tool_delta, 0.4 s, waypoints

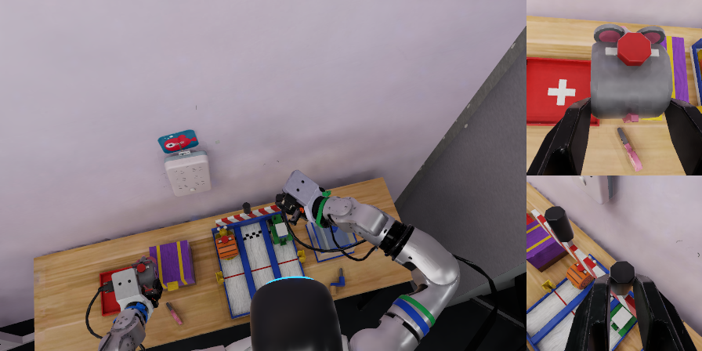R 27 876 374, -71 57 41, 49 0 87, 16. L -282 1007 224, -8 72 69, 96 -13 24, 52. Camera 1159, -1 90 44, 100 1 0

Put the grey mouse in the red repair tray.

R500500500500500500484 L467446548500501502459
